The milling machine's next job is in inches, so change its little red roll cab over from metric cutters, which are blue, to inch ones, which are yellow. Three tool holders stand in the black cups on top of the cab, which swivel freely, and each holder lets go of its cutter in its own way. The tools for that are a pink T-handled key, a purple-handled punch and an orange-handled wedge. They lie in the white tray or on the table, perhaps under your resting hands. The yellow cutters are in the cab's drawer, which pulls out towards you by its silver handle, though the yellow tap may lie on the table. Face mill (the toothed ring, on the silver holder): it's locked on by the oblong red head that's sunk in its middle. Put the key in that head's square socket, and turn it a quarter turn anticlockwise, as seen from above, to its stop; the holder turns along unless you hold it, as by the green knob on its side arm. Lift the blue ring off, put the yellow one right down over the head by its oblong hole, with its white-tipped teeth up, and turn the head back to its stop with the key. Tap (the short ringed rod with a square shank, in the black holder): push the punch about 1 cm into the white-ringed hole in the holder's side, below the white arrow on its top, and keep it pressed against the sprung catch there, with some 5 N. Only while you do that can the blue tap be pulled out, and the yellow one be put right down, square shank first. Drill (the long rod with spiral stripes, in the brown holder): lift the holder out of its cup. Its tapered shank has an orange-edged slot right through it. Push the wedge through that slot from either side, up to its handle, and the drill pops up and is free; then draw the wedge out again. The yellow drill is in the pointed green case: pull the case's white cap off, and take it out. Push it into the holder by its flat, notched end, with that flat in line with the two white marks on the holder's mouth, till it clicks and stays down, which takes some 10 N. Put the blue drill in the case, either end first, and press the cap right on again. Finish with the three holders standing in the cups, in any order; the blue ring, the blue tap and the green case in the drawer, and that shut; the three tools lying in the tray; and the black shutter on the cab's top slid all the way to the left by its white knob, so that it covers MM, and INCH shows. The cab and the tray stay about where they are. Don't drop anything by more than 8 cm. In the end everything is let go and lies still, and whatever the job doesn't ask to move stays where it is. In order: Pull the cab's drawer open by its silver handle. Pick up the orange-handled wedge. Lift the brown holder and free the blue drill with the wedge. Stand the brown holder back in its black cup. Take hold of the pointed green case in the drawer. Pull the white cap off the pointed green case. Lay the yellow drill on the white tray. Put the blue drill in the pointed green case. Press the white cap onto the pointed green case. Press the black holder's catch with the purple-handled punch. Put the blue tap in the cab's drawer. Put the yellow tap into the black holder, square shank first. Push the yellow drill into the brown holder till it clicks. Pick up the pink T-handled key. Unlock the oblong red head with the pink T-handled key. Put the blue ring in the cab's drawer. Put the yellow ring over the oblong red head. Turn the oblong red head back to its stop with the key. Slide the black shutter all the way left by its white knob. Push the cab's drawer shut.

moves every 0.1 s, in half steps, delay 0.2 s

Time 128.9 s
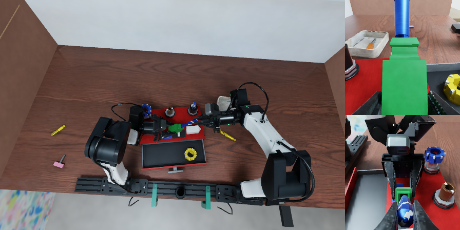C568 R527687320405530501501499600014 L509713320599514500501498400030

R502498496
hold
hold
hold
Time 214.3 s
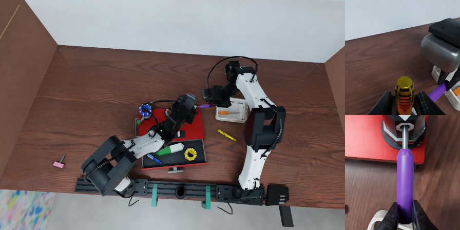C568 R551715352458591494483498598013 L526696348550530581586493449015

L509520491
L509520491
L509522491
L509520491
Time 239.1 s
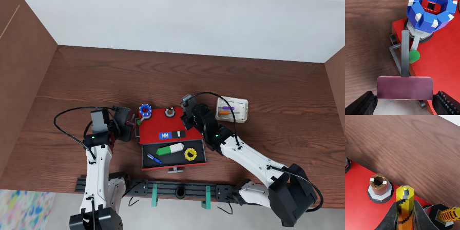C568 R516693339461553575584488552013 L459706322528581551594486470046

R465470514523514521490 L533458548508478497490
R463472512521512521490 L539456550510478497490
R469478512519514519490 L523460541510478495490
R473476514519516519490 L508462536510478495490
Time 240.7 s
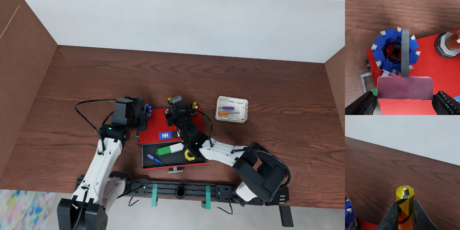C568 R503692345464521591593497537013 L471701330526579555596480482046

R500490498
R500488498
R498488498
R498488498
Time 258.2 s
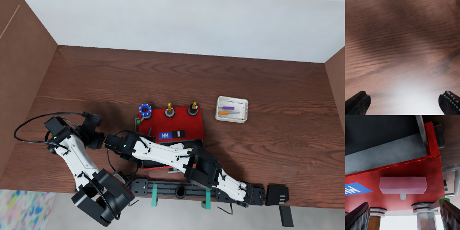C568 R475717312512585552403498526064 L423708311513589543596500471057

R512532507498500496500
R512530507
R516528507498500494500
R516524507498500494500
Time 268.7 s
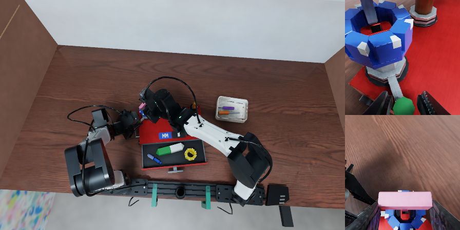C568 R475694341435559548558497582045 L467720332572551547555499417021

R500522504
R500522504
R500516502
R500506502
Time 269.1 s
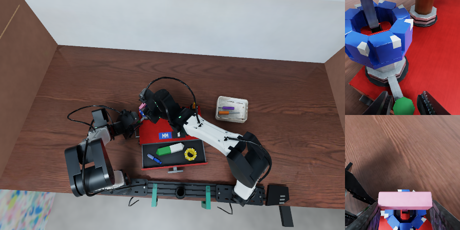C568 R475696342436560547557497582045 L467720332572551547555499417021

hold
hold
hold
hold
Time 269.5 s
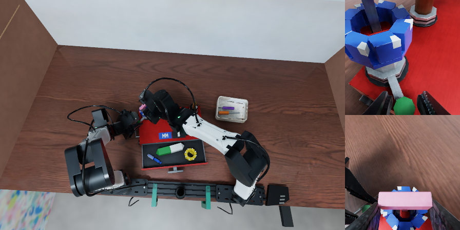C568 R475698341437561547557496582045 L467720332572551547555499417021

R496498504 L489492511504500502500
R496500506 L475486522508500503500
R499494510500494504490 L472484528508500503500
R501488514500490504490 L468480536510498503500
R501488514502478504490 L472480536510498501500
R501488514502472504490 L474480536508498501500
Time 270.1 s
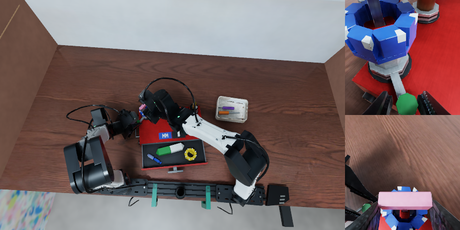C568 R474698342435562545555497583045 L465720333572551547555500417020

R501488512506466504490 L471480540508496501500
R501488510508462501490 L467478548508494503500
R499488510508460501490 L469478552508494503500
R499486510510460503490 L473476554508494503500
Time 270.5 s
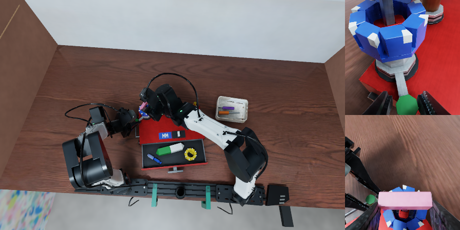C568 R475698343429562534543500590045 L464721335573550546555497417020

R499486508510460503490 L475476554508494503500
R499486508512460503490 L479476553508496503500
R499484508512458505490 L481478553508496503500
R499486508512458505490 L483480553508496505500
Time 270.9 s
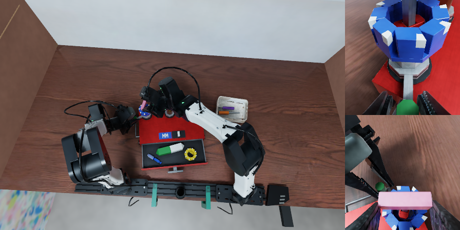C568 R475698343424562519525500597045 L462721338573550547556497417020

R499484508512458505490 L487482547506494504500
R499484508514458507490 L491486543502494504500
R498484506514458507490 L493488539
R500486504513458509490 L494490534
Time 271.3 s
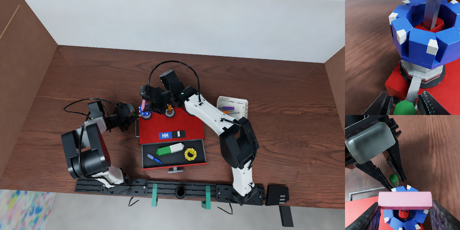C568 R474698343422562504505501600045 L461721341572550548557497418020

R500490502512466507490 L492490533
R502494498511476507490 L492488529
R502500496508482505490 L492488529
R502504494506486504490 L492488529502498504500
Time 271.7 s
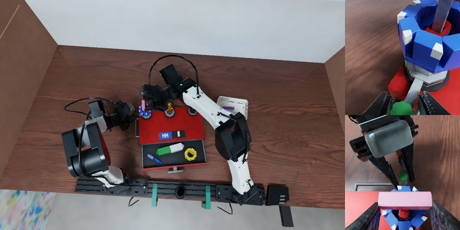C568 R474698343422562492489499599045 L462721342572550548557496418021

R502506494504488504490 L492488529502498504500
R502506494502490502490 L492488527504498504500
R502506494500492502490 L492488525504498506500
R500504496 L492488525504498506500
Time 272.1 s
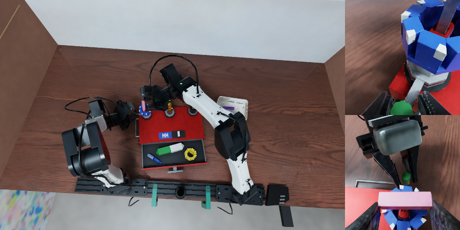C568 R475698343422561491485496599045 L462721343572550548557496418021

R500504496 L492488525504498506500
R502506496 L492488525504498504500
R502506496 L492488525504498506500
R500506496 L492488525504498506500
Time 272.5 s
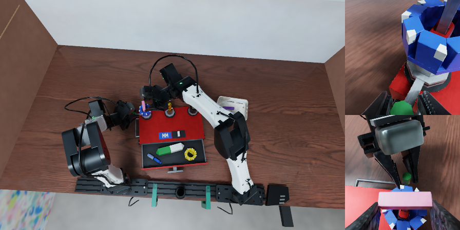C568 R475698343422561490483495599045 L462721343572550548557496418021

R500504496 L492488525504498506500
R500504496 L492488525504498506500
R498504498 L492488525504498506500
R498504498 L492488525504498504500
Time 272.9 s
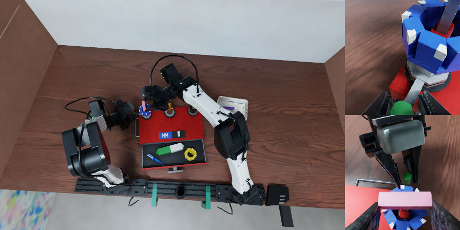C568 R475698343421561489482495598045 L462721343572550548557496418021

R500504498 L491488523504498504500
L491488523504498506500
R500504500 L492488525504498506500
L492488525504498506500
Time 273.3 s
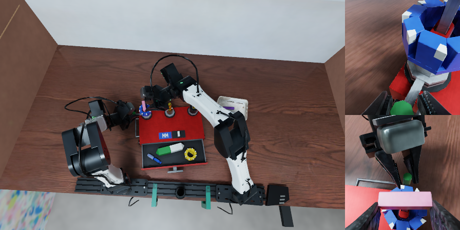C568 R475698343421560489482495598045 L462721343572550548557496418021

L491488523504498506500
L491488523504498506500
L492488525504498506500
L492488525504498506500
R502504494500508496490 L497488510504498504513
R503504488499514492490 L502486498504498504513
R505504488497522492490 L501486492502496504507
R505500490497528492490 L501486486
R502486494499528492490 L498482494504498500500
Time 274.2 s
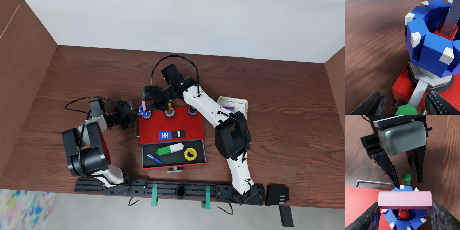C568 R475698343420559491485495599045 L461721343571550549558498418033

R500472498499524492490 L494480504506500500500
R500454500502514498490 L488470501508500497500
R502434498506506504490 L482458497512502497500
R502426498506502504490 L472448494514502499500
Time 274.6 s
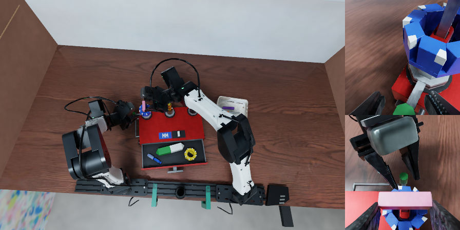C568 R475698343421561497494496600045 L462720343571551549558498419033

R502416502510504505490 L461440493518500501500
R509426517511504507490 L463444492518500503500
R520438529508506505490 L469452492514502505500
R539436540508504505490 L484454497511504507500
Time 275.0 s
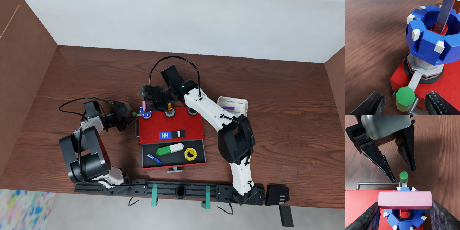C568 R476696342422563496494499600045 L457716340571550550559496419033

R558438556511506507490 L492452503511504511500
R562442560513504509490 L496452506509502511500
R565452548511500509490 L507448508503498516540
R566456536509498507490 L517442509499496520540
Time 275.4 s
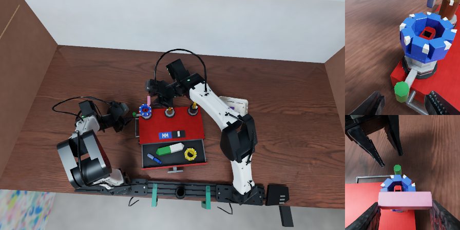C568 R484691349423564499499500600045 L456712338570552549558498419033

R570456533511496507490 L523436511493494520519
R548456527513496509490 L511450509493492516500
R549466515515496509490 L511460511487488517500
R558476500511496509490 L519464509479486519500
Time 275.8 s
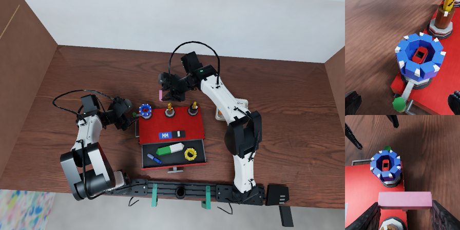C568 R497690354423564499500502600045 L460705339566559547557503418073

R564482492507496508490 L521460509479486521500
R552474495511496507490 L521464513478482528500
R530462498517494511490 L523474513472480532500
R510454493517494511490 L525486512468478536500
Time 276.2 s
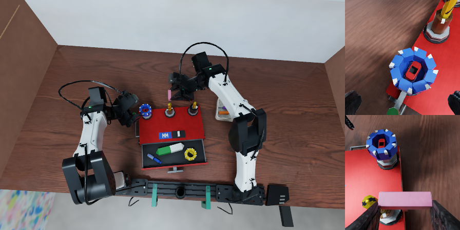C568 R506695355423564498500504600045 L466702340558570540559498419073

R503450492515496509490 L521496515469474540500
R502446496515498509490 L503506512478476530500
R502446496515498509490 L495512510482476529500
R502446496515498509490 L495514508482476527500
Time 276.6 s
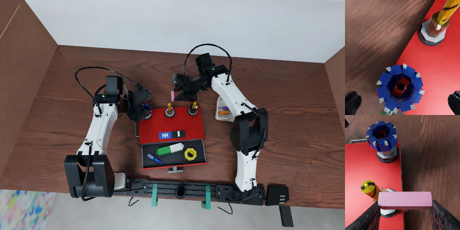C568 R507696355423564497498503600045 L473700341544585531563496422073

R502446496515500509490 L503512510484480525500
R502448498512500507490 L495512508489482519500
R502458498508500505490 L487508509493484514500
R502478500 L486508507495486512500
